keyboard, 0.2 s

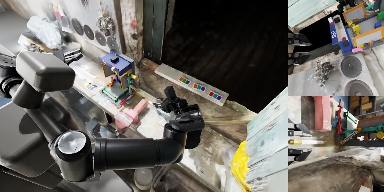R 79 781 589, -67 50 55, 64 0 77, 29. L -348 495 705, 94 -17 31, -35 -34 88, 18. Camera 824, 0 77 64, 100 0 0

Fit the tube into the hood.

R> a5 f4 w4 x1
